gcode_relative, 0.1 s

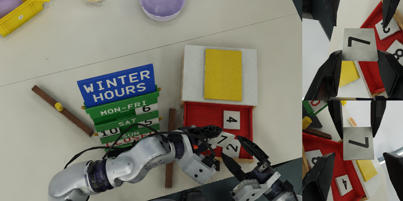R 180 -204 135, 89 46 -8, 33 -51 79, 61. L 215 -169 143, 7 -84 -54, -33 49 -81, 41. Camera 77 9 939, 30 -8 -95, -24 -97 0

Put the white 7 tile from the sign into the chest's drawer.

T1 G91 G1 X2.5 Y1.7 Z-0.3 A0.0 B0.1 C0.2 S61.8
T2 G91 G1 X0.0 Y0.0 Z0.0 A0.0 B0.0 C0.0 S0.0
